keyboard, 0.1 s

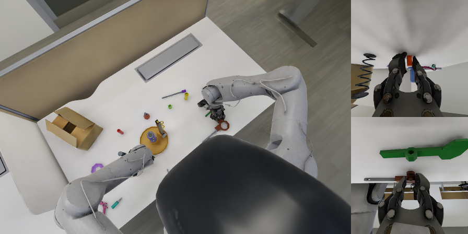R 260 982 293, 28 90 -32, 78 -3 62, 22. L -257 991 -4, -43 87 -23, 47 0 -88, 12. Camera 1007, 0 95 30, 100 0 0

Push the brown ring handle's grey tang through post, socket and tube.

R> a2 r15 w1 x18 L> d4 r9 w2 i1 l2 x12
